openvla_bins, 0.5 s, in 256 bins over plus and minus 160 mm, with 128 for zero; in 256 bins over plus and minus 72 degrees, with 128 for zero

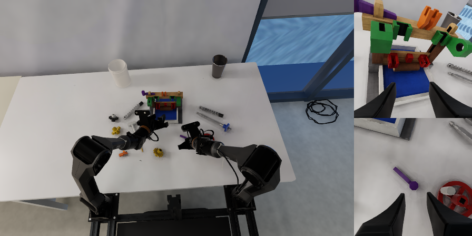R 75 109 995, -12 1 99, 95 -28 11, 31. L -91 -6 1027, 39 -47 79, 90 5 -42, 50. Camera 979, -3 -49 -87

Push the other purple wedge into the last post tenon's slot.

125 128 148 128 128 128 79 128 128 128 128 128 128 128
